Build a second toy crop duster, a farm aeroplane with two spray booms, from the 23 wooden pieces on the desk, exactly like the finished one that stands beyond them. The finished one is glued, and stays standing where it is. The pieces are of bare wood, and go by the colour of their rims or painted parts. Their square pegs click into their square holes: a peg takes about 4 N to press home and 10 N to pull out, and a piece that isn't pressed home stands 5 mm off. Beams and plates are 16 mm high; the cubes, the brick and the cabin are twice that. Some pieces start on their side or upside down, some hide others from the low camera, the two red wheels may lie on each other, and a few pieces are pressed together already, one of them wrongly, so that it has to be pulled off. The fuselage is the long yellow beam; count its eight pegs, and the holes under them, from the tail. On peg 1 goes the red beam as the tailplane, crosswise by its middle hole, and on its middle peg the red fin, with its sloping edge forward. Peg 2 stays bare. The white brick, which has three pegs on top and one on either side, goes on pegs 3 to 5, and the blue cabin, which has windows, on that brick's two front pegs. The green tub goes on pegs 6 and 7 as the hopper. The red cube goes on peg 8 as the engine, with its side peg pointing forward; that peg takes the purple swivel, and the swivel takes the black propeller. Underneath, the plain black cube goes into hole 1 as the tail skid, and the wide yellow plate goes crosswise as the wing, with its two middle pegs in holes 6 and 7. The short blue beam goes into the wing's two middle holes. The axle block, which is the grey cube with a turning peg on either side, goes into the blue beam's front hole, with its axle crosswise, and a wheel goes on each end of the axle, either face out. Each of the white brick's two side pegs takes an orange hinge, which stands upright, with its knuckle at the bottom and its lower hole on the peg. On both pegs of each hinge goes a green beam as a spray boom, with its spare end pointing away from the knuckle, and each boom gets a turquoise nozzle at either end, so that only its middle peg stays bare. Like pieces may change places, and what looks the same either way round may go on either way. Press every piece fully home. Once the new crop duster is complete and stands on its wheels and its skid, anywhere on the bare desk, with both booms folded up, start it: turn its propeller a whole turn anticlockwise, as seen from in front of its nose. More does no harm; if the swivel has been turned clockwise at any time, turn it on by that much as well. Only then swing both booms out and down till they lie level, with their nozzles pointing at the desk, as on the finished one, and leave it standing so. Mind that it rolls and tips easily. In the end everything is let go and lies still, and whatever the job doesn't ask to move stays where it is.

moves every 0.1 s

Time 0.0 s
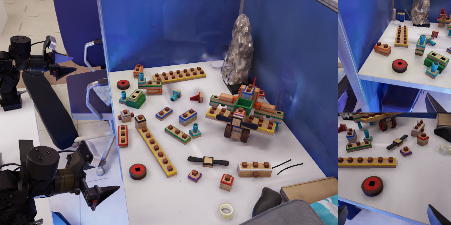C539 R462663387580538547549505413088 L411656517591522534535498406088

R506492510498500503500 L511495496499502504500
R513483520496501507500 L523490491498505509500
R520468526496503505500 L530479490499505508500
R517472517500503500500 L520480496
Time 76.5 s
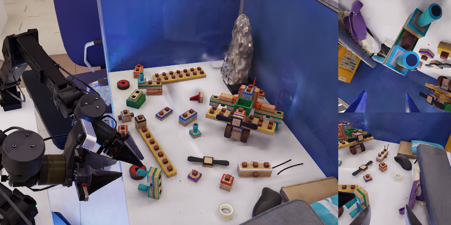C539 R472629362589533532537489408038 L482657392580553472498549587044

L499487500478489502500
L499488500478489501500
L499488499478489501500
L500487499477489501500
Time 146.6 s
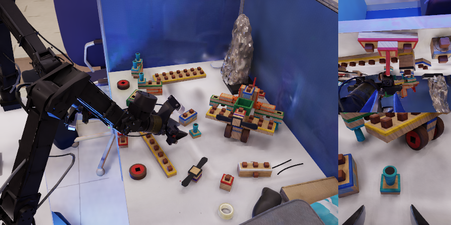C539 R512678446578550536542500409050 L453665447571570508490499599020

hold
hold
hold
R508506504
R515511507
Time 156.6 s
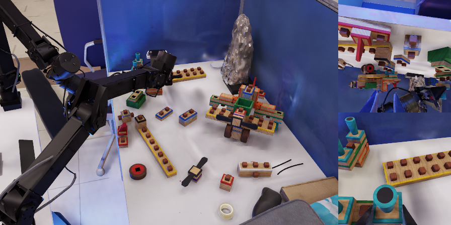C539 R490669513496550587600500505031 L449661460572569508477513596020

R501505500
R501503500
R501502500
R501502500
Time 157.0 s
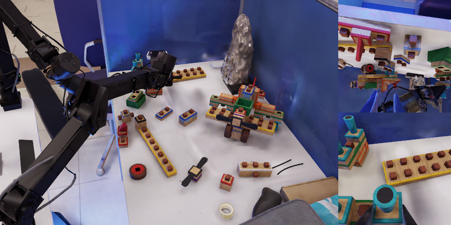C539 R490670513496550587600500504031 L449661460572569508477513596020

hold
hold
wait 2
R500500500
R500501500
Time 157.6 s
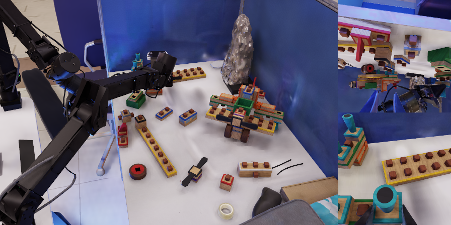C539 R490670513496550586600500504031 L449661460572569508477513596020

R500502500
R500502500
R500502500
R500503500
R500504500
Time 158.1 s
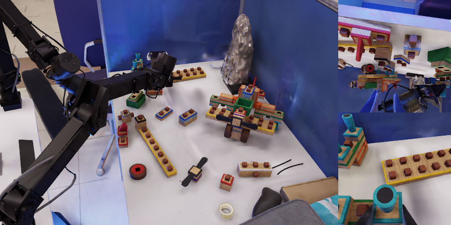C539 R490670513496550587600500504031 L449661460572569508477513596020

R500504500
R500505500
R499506499
R499511498
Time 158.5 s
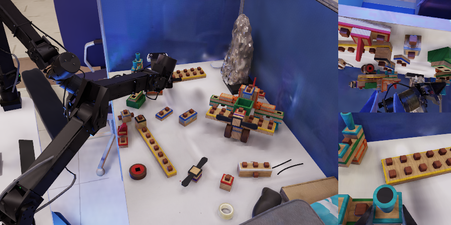C539 R490672513496550587600500504031 L449661460572569508477513596020

R499514497498501501490
R499516496496501502490
R498521494493502503490
R497524493493501504490
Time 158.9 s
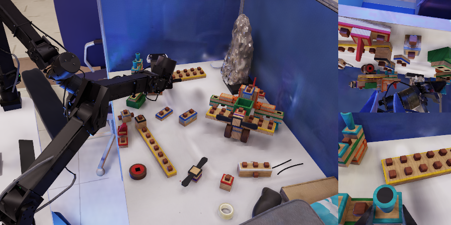C539 R490673513496549587600500504031 L449661460572569508477513596020

R497527492492501504490
R497528492492501504490
R497528492492501504490
R497524493493501504490
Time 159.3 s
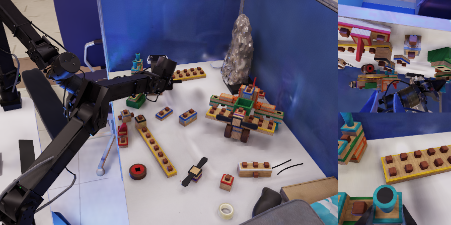C539 R490674513496549587600500504031 L449661460572569508477513596020

R497523493493501503490
R498514495495501502490
R498506497497501501490
R499502499499501500490
R499498500500501499490
hold
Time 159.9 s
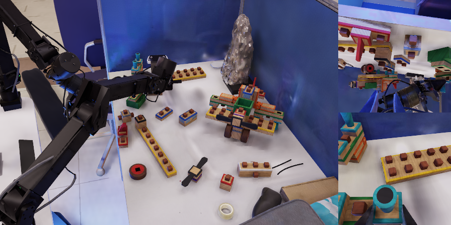C539 R490674513497549587600500504031 L449661460572569508477513596020

hold
hold
hold
hold
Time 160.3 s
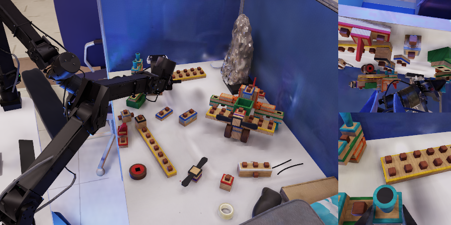C539 R490674513497549587600500503031 L449661460572569508477513596020

hold
hold
hold
R500499500500499500514
R500500500500499500508
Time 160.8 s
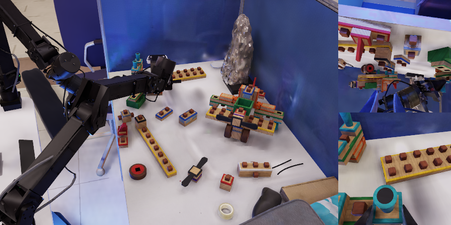C539 R490674513497550587600500503035 L449661460572569508477513596020

R500500499500499501506
hold
hold
hold
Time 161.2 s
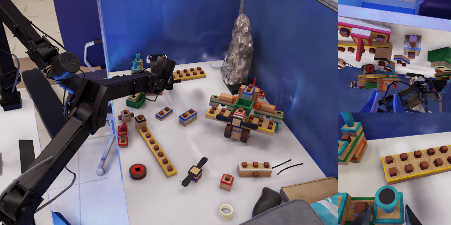C539 R490673513497550587600500504038 L449661460572569508477513596020

R501495493
R501491486
R502478474
R503464467502500498500
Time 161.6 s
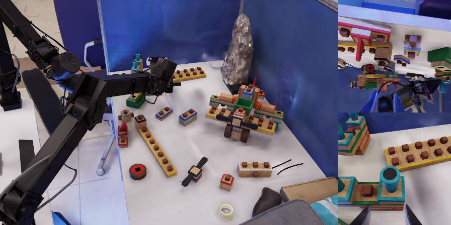C539 R489671506496552585600503504038 L449661460572569508477513596020

R503470478503500497500
R502484492503500497500
hold
R497501501
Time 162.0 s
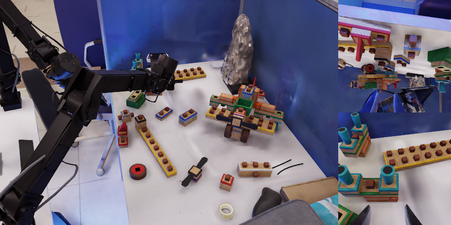C539 R491666502497550586600501503038 L449661460572569508477513596020

R499497502
R500497501
R500498501
R500498501
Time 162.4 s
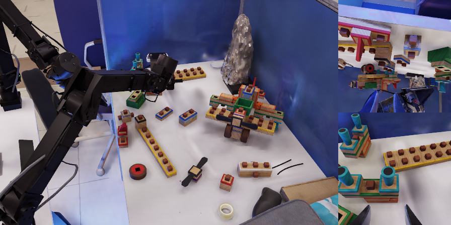C539 R491666502497550587600500503038 L449661460572569508477513596020

hold
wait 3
R506497486498501501500
R512494473496503501500
R517493463495505501500
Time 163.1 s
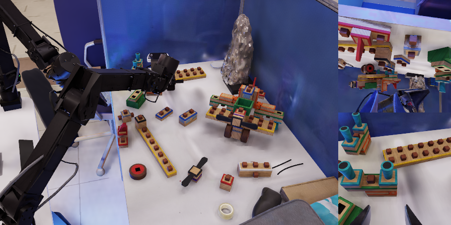C539 R492663496498551586600500502038 L449661460572569508477513596020

R515496471496504501500
R513500472495504501500
R511503469494504502500
R515501463493504502500
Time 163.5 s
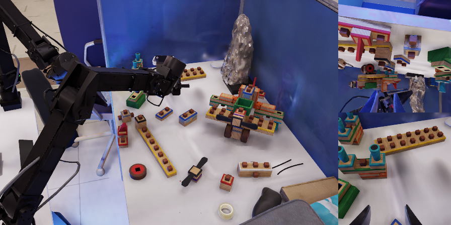C539 R497662486502556583600501497038 L449661460572569508477513596020

R514500471495504501500
R512503471495504502505
R511505468494504502505
R514504463493504502500
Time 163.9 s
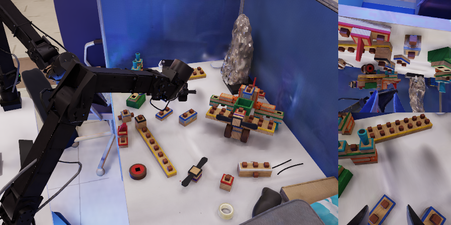C539 R503661475505560580600502492042 L449661460572569508477513596020

R513502470495504501500
R511504471495504502500
R511505468494504502500
R515504462493504502500
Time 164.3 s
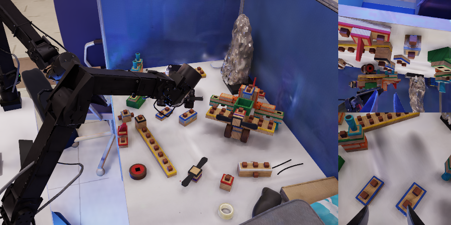C539 R508660463509564577599502487043 L449661460572569508477513596020

R513504469494504502500
R511505470494504502500
R510505468494504502500
R514504462494504502500
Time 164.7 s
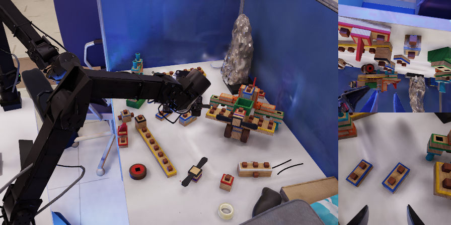C539 R513660452512568573598502482043 L449661460572569508477513596020

R512505469495504502500
R510506471494504503500
R510505469494503502500
R514504462493504502500
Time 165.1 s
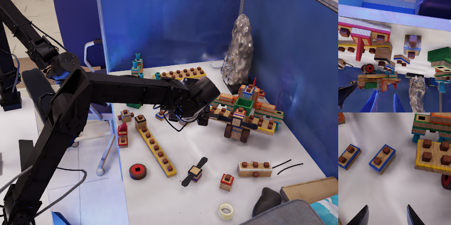C539 R518661441514572568597503478043 L449661460572569508477513596020

R512504468495504502500
R510504471495504502505
R510505469494504502505
R514505463493504502500
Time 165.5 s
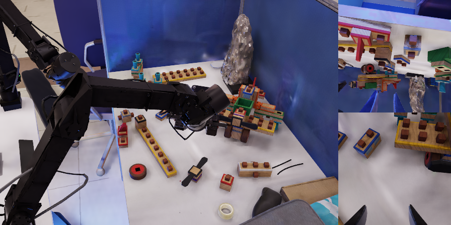C539 R523661430517575564596501473047 L449661460572569508477513596020

R511506469495504502500
R509510470495503503500
R509513468494504504500
R513514462493505504500
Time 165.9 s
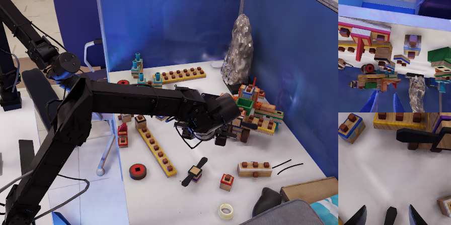C539 R528662419520578559595500468047 L449661460572569508477513596020

R510512470494504504500
R508514472495503504500
R508517470495503504500
R511519464494504504500
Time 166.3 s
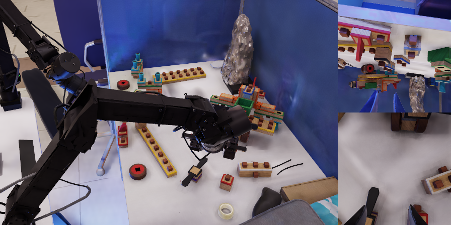C539 R533664408521581554593500464047 L449661460572569508477513596020

R509516470494504504500
R505516477495503503507
R503517482496502503507
R504517483497502503500
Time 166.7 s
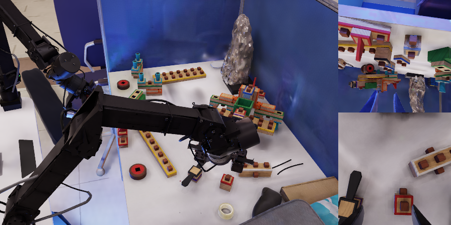C539 R536668400522584550592499461053 L449661460572569508477513596020

R504516483497502503500
R503513486497502503500
R501511489498501503500
R499511490498501503500
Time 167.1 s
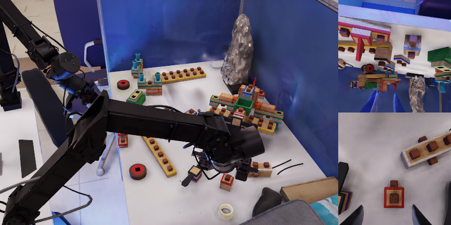C539 R538670396523585548591498459053 L449661460572569508477513596020

R499511490498501503500
R499511491498501503500
R500512491498501503500
R499510492498501503500
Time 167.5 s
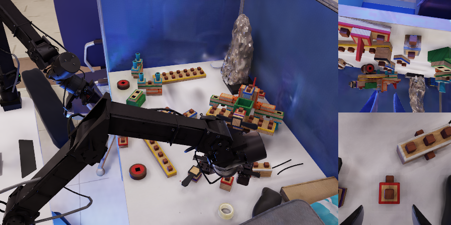C539 R539672394523585547591498459053 L449661460572569508477513596020

R498508494499501503500
R497507496499501503500
R496507497499501503500
R496507497499501503500
R496507497499501503500
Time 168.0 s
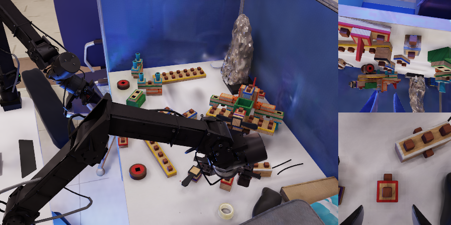C539 R539672393523586546591498458053 L449661460572569508477513596020

R497506498499501503500
R498505498
R499502499
hold
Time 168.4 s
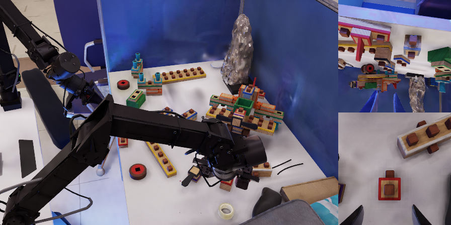C539 R538674392521587545591500458053 L449661460572569508477513596020

hold
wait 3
R502510504
R503518507
R504520508
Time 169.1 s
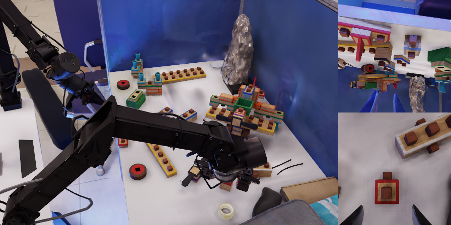C539 R539677393521587545590500457053 L449661460572569508477513596020

R503518509
R504514507
R504512506
R503511505
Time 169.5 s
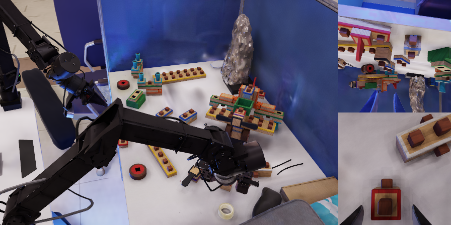C539 R540682395521587545590500457053 L449661460572569508477513596020

R502509505
R502508505
R502508504
R501509504
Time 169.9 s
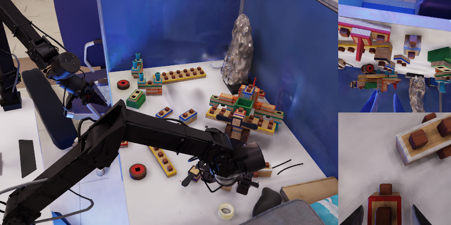C539 R541685396521587545590500457053 L449661460572569508477513596020

R501507504
R501504503500500500492
R500502502500500500492
R500501501500500500495
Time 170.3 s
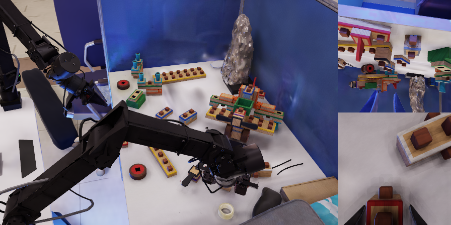C539 R541686397521587545590500457047 L449661460572569508477513596020

hold
hold
hold
R501500501500500499460
R501500501500500499460
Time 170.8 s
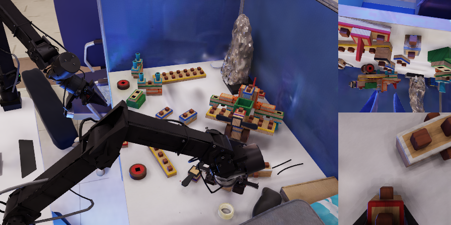C539 R541686397521587545590500457032 L449661460572569508477513596020

R500500501500500500468
R500500500500500500470
R500500500500499500470
R500500500500499500470
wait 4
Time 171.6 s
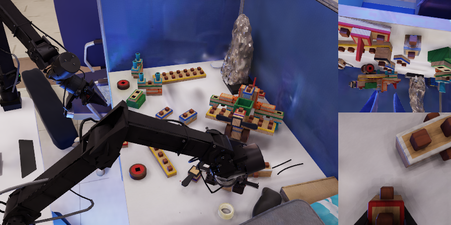C539 R541686397521587545590500457031 L449661460572569508477513596020

R499486500
R499471501
R493462508500506500490
R487459515501511499490
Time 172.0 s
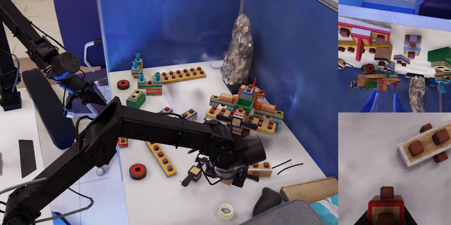C539 R539678398522587544589500454031 L449661460572569508477513596020

R481470524501517499490
R480482527501521499490
R480490528501523499490
R482490528501524498490
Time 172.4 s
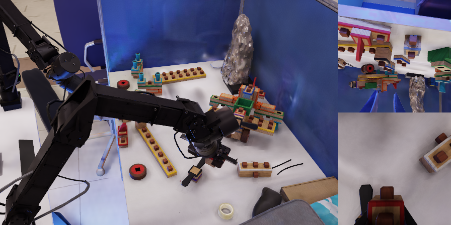C539 R530672409530588537577501436031 L449661460572569508477513596020

R483491527501524498490
R483492526502525498490
R482494525502525498490
R481494525502525498490
